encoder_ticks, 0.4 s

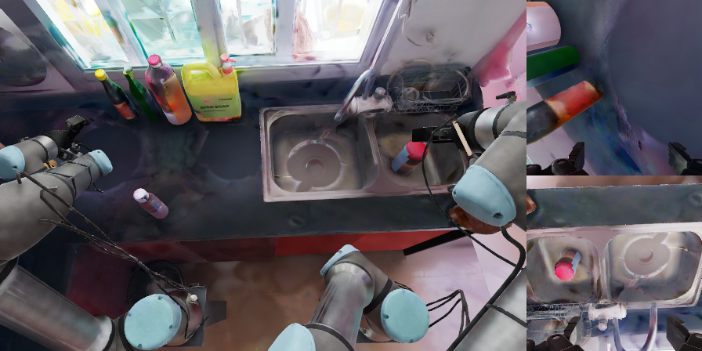R joints 45 -126 111 -94 -70 -41, 373 -360 412, 46 2 -89, 1 100 3, 87. L joints 119 -61 111 -182 -115 -32, 596 659 124, 73 -7 -68, -52 59 -62, 87. Camera 38 22 987, 40 1 -92, -2 -100 -2
2561,615,3310,977,1246,1585,87,3407,1358,3310,-24,743,1679,87

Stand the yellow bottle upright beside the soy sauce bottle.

2561,615,3310,977,1246,1585,87,3513,1322,3265,215,742,1285,88
